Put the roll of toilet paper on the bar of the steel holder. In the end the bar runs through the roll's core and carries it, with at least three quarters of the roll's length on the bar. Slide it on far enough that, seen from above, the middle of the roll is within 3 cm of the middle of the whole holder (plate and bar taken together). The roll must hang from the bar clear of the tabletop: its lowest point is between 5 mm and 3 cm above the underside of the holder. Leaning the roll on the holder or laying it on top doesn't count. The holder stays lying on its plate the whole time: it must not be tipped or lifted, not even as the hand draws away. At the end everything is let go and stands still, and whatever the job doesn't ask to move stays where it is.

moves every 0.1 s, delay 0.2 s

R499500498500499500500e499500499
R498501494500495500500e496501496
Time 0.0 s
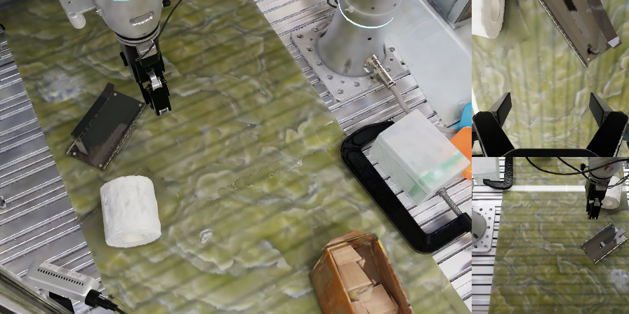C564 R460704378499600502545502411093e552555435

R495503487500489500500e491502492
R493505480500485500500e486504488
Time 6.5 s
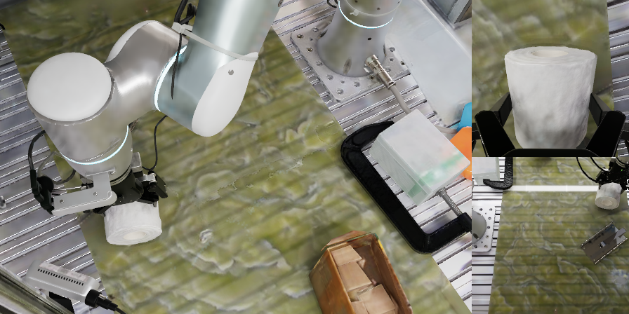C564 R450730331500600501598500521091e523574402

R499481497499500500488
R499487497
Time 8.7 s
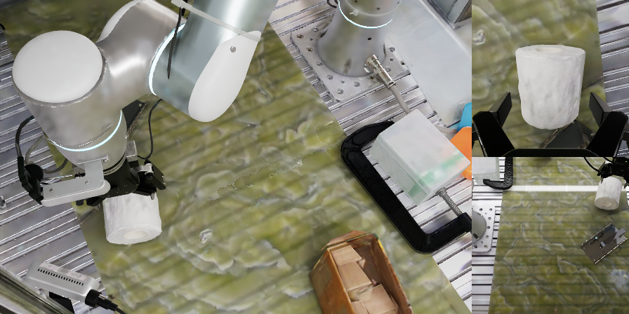C564 R450720330500600500598500521093e526570405

hold
R500505501
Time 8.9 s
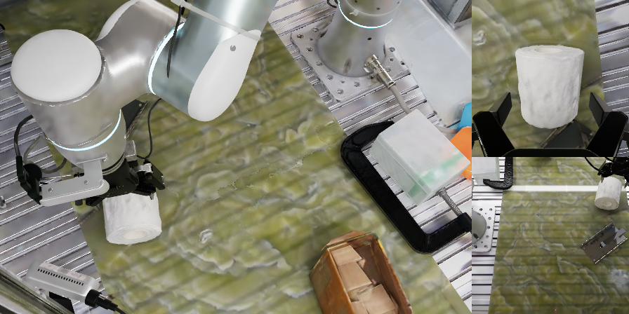C564 R450720330500600500598500521093e526570405

R500510502
R501513503500501500500
R502515505
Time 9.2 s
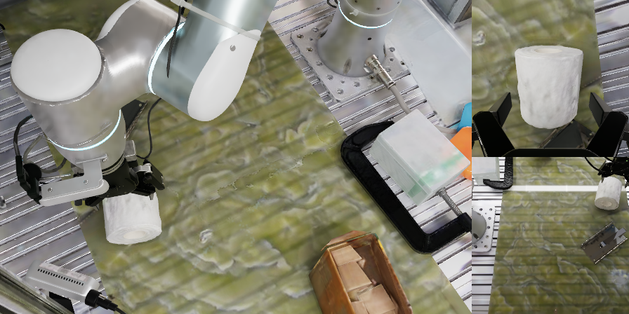C564 R450720330500600500598500521093e526570405

R502514505
R501512505
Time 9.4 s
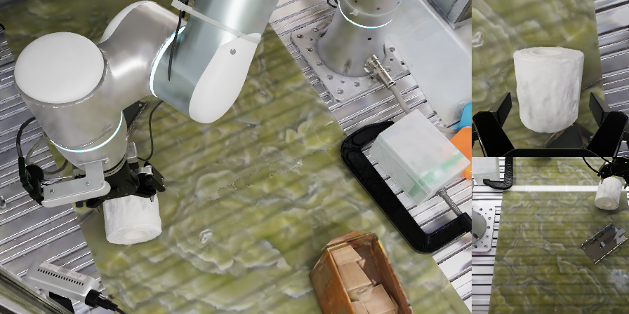C564 R450722330500600499598500521093e526571405

R500511505
R500510504
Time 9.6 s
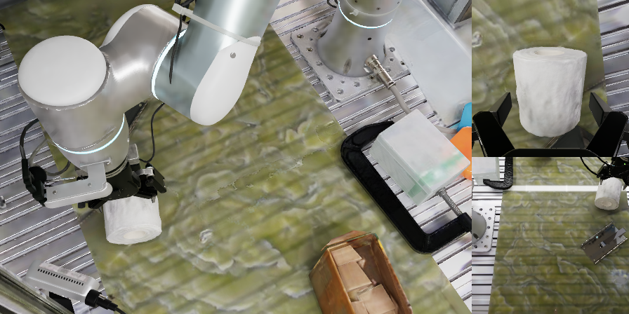C564 R450724330500600499598500521093e525571404

R500508504
R500507503
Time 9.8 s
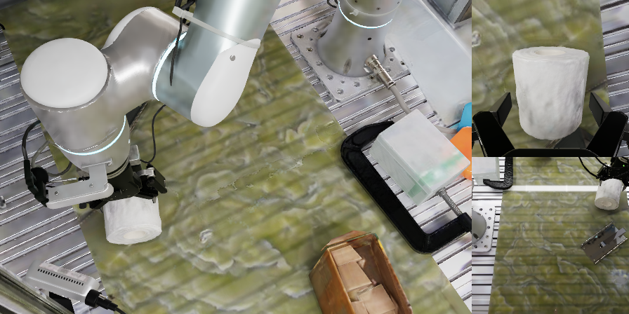C564 R450725331500600499598500521093e525572404

R499507502
R499508502
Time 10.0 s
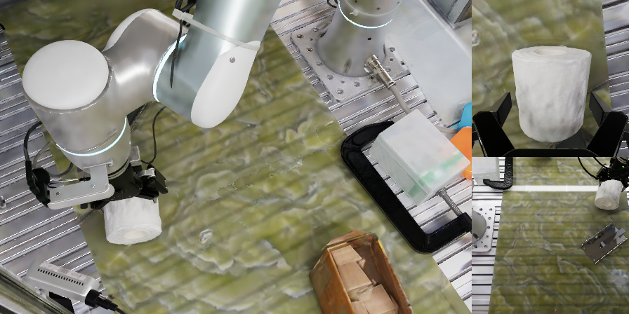C564 R451726331500600500598500521093e525572404

R500508503
R500507503
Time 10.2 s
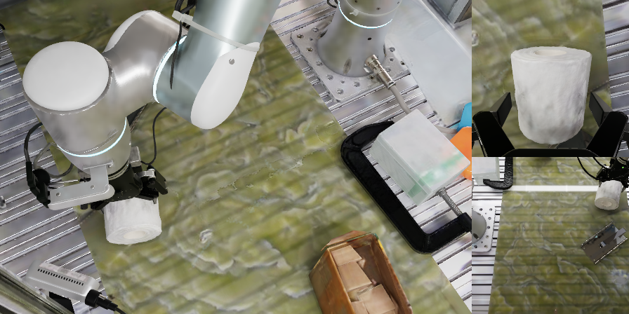C564 R451727331500600499598500521093e524572403

R500506502
R499506502
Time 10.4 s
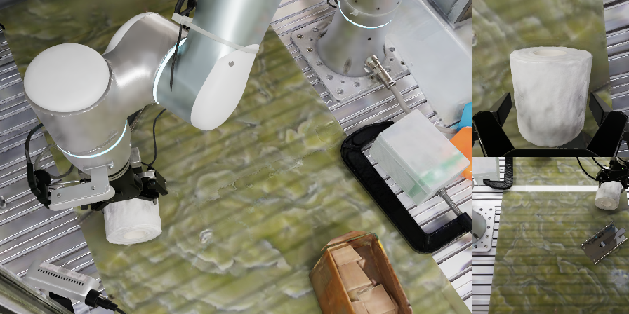C564 R451728331500600499598500521093e524573403

R499506502
R500506502
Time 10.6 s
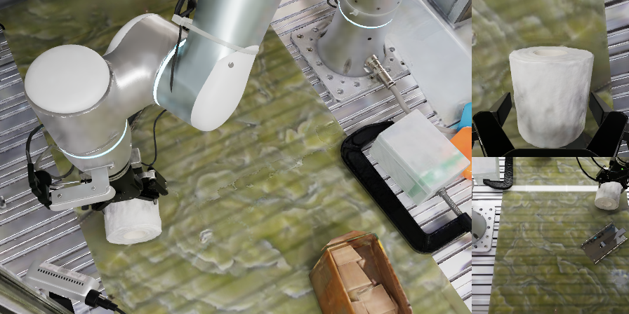C564 R451729331500600499598500520093e524573403

R500506502
R500506502
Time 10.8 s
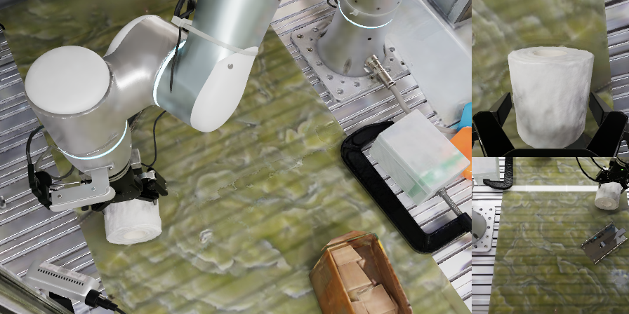C564 R450729331500600499598500520093e524573403

R500506502
R500506501
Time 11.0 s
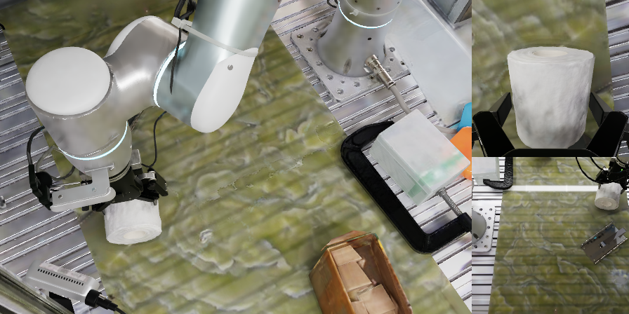C564 R450730331500600499598500520093e523573402

R500506501
R500506501
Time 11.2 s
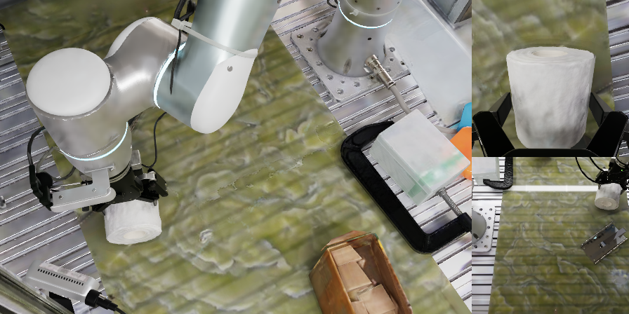C564 R450731331500600499598500520093e523574402

R500505501
R500504501
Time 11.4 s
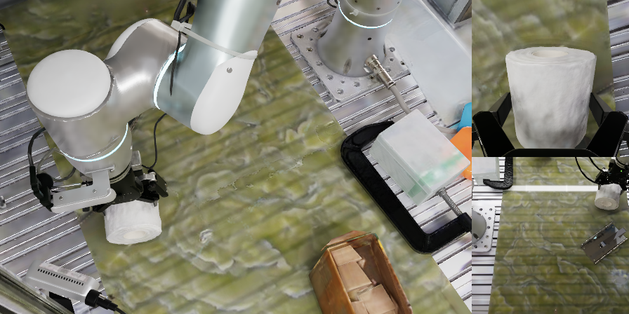C564 R450731331500600500598500520093e523574402

R500503502
R500503502
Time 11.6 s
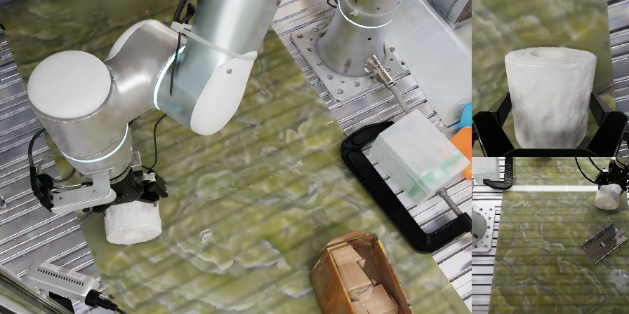C564 R450732331500600499598500520093e523574402

R500502501
R500502501
R500502501
R500502501
R500502501
R500502501
R501502501
R501502501
R501501501
R501501501
R501502501500501500484
R501502501500501500484
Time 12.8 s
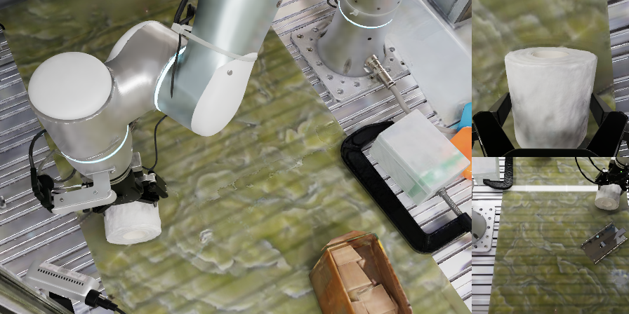C564 R450732331500600500598500520093e523574401

R501501502500500500484
R501501502500500500485
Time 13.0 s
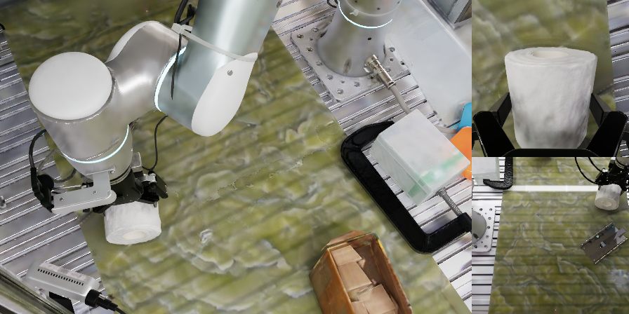C564 R450732331500600500598500520092e523574401

R501501501500500500485
R500501501500500500486
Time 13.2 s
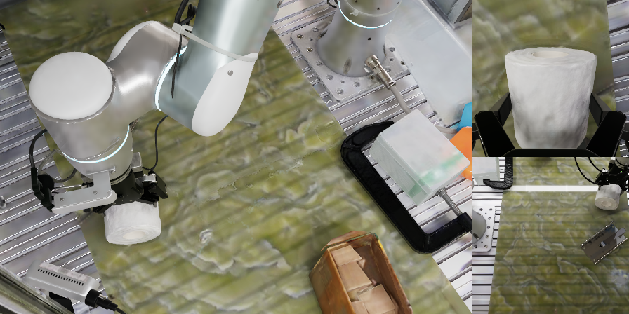C564 R450732331500600500598500520091e523574401

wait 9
R501496501
R501491501
R500492501
R499494499
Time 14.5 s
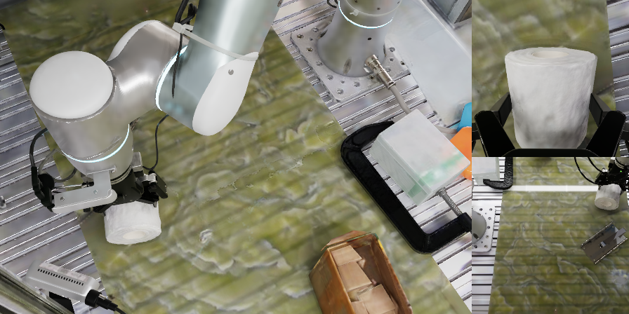C564 R450732332500600500598500520091e523574402

R500497499
R500498499
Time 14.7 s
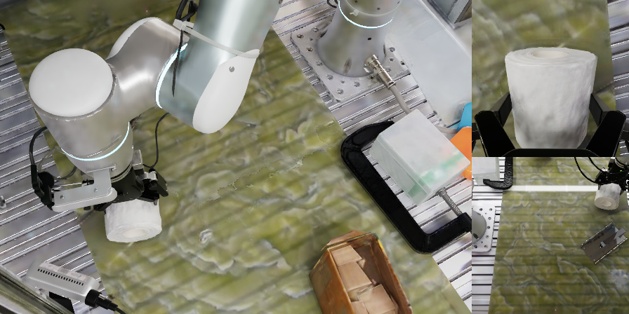C564 R451731332500600500598500520091e524573402

R499498499
R499498499
R500498499
R500498499
R500498499
R500498499
R500498499
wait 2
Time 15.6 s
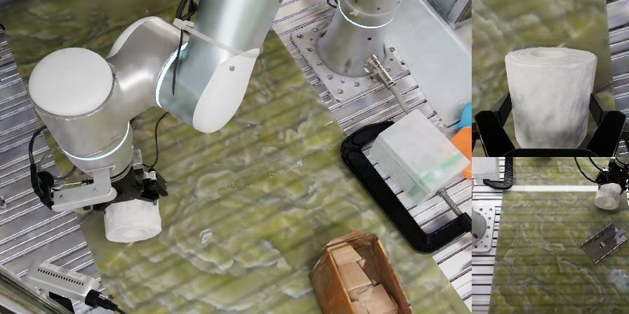C564 R450730332500600500598500520091e524573402

hold
hold
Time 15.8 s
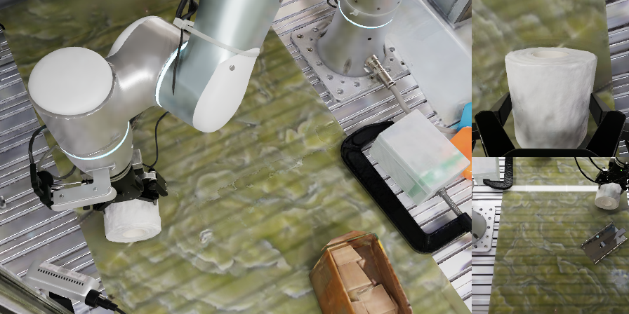C564 R450730332500600500598500520091e524573402

R500494500
R500488500
R498483499
R498482498
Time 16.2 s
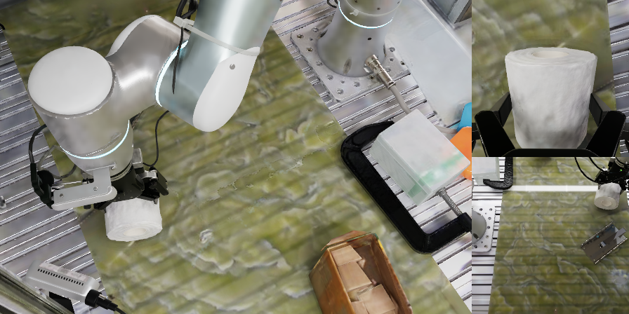C564 R451729332500600500598500520091e524573403

R498482498
R498483498
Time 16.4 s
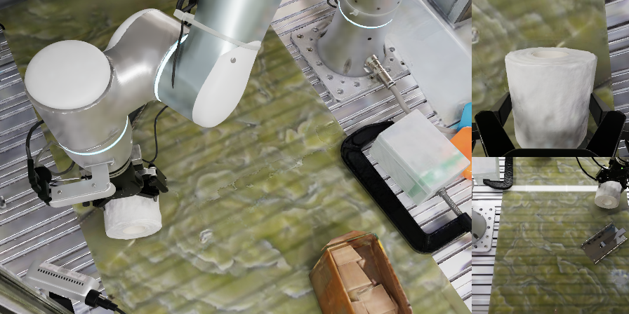C564 R451726332500600500598500520091e525572404

R498489497
R498495497
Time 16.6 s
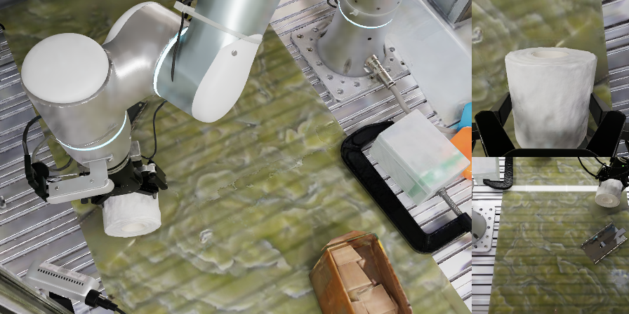C564 R451723332500600500598500520091e526570405

hold
hold
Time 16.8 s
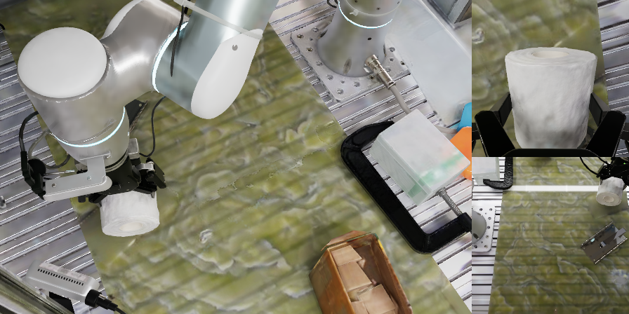C564 R450721332500600500598500520091e527570406

hold
R499498510500502500490e501497506
R496491539500509500490e508488522
R494482577500518500490e519477543
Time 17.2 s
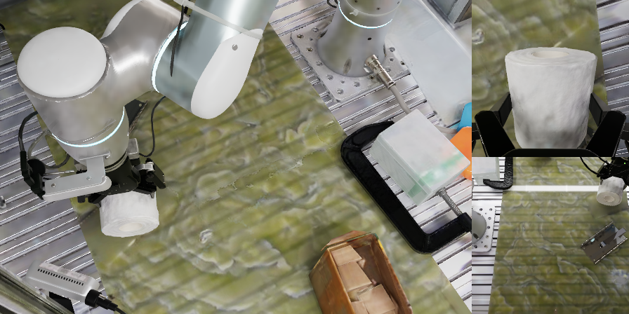C564 R450721332500600500598500519091e527569406

R496476610500526500490e532470559
R506477629500530500490e545469566
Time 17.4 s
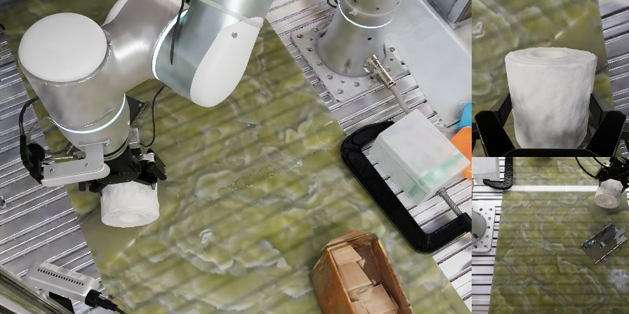C564 R450719340500600499599500512091e529567411

R518481633501531500490e555472564
R529488623501528500490e558479554
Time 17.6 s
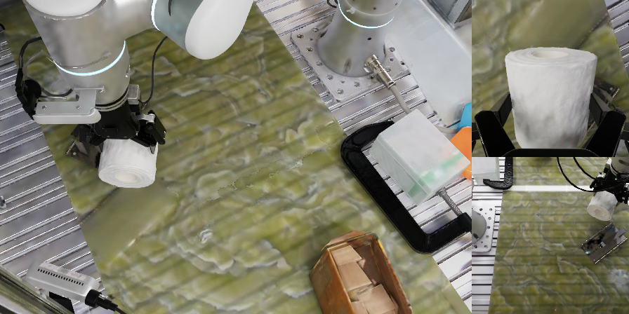C564 R450715361500600499600500493091e535562422

R531493598501523500490e553486541
R525497564501515500490e538492525
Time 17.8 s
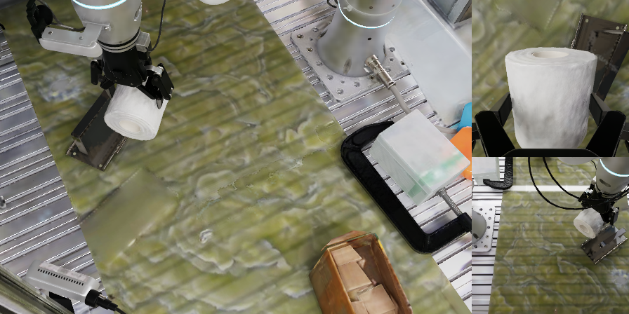C564 R454712385500600499596499472091e545557433

R513499528500506501490e519497511
R504500507
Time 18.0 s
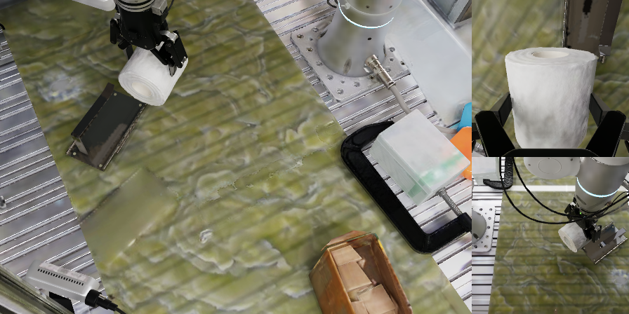C564 R460711402501600500591499459091e554554440

R501500502
hold
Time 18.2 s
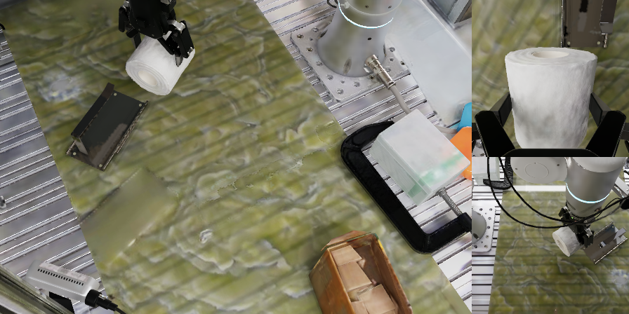C564 R462711406500600500590500456091e557554442

hold
hold
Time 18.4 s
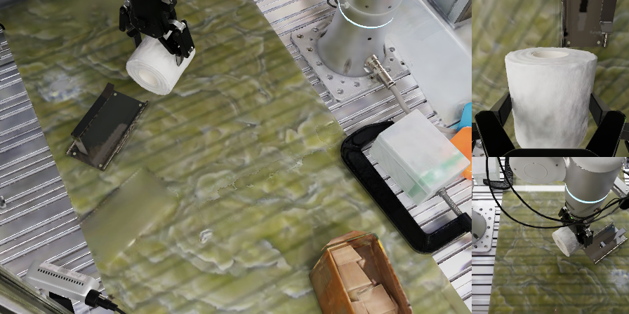C564 R462711406500600500590500456091e557554442

R495503503
R490506504
R488509505
R487510506
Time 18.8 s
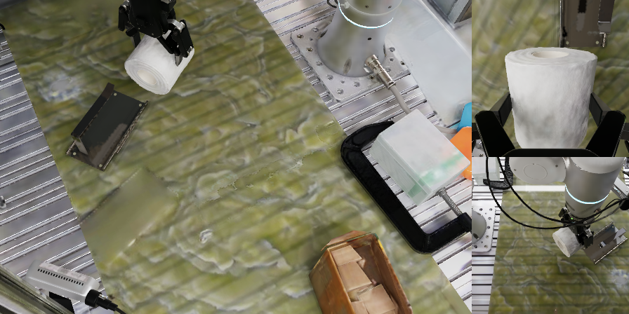C564 R461711406499600500590500456091e557554442

R487509507
R487509507
